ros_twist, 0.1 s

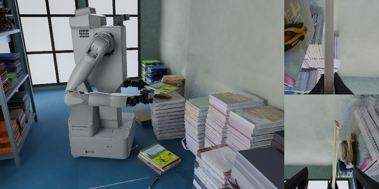R 353 -30 548, 67 75 -1, 0 0 -100, 65. L 309 259 536, 99 -15 -4, 4 0 100, 13. Camera 447 -1693 1159, -9 93 -34, 99 10 0

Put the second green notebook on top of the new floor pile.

right_twist: {linear: {x: 0.000, y: 0.000, z: 0.000}, angular: {x: 0.00, y: 0.00, z: 0.00}}
right_gripper: {position: 0.065}
left_twist: {linear: {x: 0.041, y: -0.249, z: -0.003}, angular: {x: 0.00, y: 0.00, z: -0.23}}
left_gripper: {position: 0.000}
